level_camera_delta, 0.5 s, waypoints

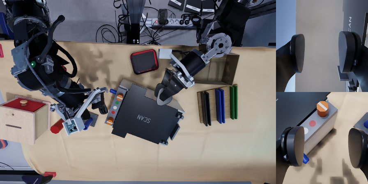R -136 374 -196, 28 57 -77, -94 1 -34, 53. L 56 377 -145, -72 0 -69, 0 100 0, 41. Camera 553, -2 95 -32, 100 2 0

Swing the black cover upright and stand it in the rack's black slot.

R498499499498500500501 L494547493500500500499
